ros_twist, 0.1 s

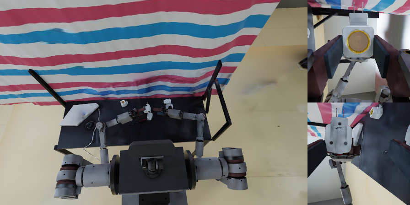R 438 -42 204, 35 88 -31, 4 -35 -94, 78. L 444 37 215, 26 -95 19, 0 19 98, 37. Camera -92 0 1314, 48 -3 -88, -6 -100 0

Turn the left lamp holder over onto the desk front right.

right_twist: {linear: {x: 0.004, y: 0.046, z: 0.071}, angular: {x: 0.34, y: 0.11, z: 0.01}}
right_gripper: {position: 0.078}
left_twist: {linear: {x: 0.000, y: 0.000, z: 0.000}, angular: {x: 0.00, y: 0.00, z: 0.00}}
left_gripper: {position: 0.000}
